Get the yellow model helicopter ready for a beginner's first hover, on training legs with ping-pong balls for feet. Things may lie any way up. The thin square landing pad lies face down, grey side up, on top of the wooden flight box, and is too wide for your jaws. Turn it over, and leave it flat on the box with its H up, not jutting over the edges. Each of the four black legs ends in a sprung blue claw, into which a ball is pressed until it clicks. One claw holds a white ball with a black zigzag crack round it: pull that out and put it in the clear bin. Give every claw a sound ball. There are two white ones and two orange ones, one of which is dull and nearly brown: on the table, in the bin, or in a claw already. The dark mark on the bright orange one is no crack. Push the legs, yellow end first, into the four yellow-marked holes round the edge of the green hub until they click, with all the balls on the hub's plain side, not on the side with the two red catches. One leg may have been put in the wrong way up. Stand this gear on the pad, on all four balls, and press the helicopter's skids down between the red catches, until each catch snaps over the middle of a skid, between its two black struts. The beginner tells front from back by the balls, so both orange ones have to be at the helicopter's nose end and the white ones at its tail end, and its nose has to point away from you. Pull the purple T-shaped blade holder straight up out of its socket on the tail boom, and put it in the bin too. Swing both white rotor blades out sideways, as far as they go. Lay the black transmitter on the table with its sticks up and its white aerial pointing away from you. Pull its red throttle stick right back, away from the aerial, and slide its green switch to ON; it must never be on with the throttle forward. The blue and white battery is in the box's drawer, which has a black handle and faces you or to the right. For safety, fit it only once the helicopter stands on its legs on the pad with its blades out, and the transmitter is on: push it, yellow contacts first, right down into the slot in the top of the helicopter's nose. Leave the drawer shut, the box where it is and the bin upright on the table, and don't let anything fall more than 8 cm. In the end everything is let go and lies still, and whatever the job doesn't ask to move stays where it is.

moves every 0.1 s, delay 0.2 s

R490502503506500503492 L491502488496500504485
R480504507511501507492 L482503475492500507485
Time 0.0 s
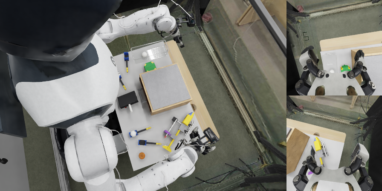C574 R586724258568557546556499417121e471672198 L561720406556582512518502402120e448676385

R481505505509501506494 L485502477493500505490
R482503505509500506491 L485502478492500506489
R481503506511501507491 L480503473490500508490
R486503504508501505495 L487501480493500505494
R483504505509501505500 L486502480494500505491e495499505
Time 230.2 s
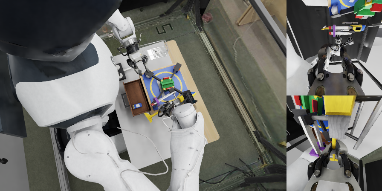C574 R529711297480590538547543423011e524626202 L504693333543534417589497545027e420634427

R492493518502502501490
R493494518502502501490
R492494518503501501490
R494495513
R495496510501501501490
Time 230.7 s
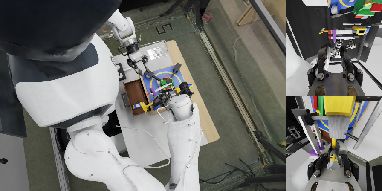C574 R524707307480588543543548423011e527627206 L504693333543534417589497545027e420634427

R496497509
R496497508501501500490
R497497508
R497497507501501501490
R497497507
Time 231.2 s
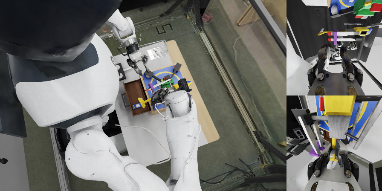C574 R523706312480587544541549423011e528629208 L504693333544534417589497545027e420634427

R499498505
R500499503
hold
hold
hold
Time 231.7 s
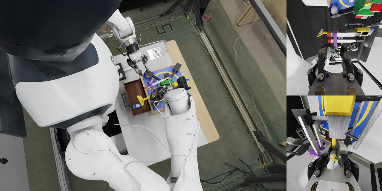C574 R522706314479587545540549423011e529629210 L504693333543534417589497545027e420635427

L506504490501501501500
L510507483502501502500
L510503485
L508503488
L507505489
L506505489
L505503494
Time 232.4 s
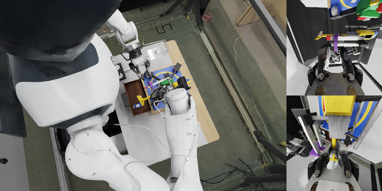C574 R522705314480587545540549423011e529629210 L508696326542536417590497544027e425640425

L504503495
L504503495
L504503494
L504503494
L504503494
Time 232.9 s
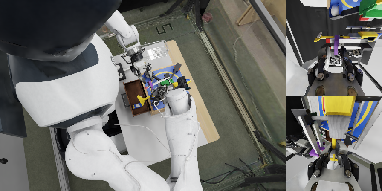C574 R522705314480587545540549423011e529629210 L509697323542536417590498544027e427643424

L504503495
L503502497501500500473
L502501499501500500473
L502499500500500500485
L501499500500500500489
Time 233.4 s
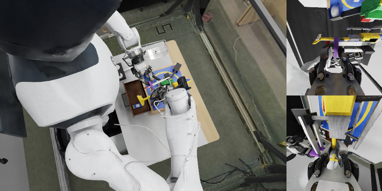C574 R522705314480587545540549423011e529629210 L510698321542537417590497544012e428645423

L501499500500500500489
L501499500500500500489
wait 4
L499498503
L497496507
L494494513
R502502497 L493493516
R504503495 L496496513
L496497508
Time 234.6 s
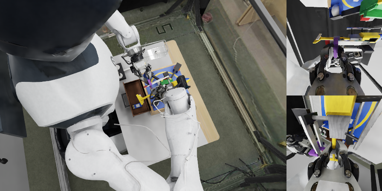C574 R522705314479587545540550423011e529629210 L508696325542537417590497544012e426642424

L495497509
L496497509
L496498508
L496498507
L496498507
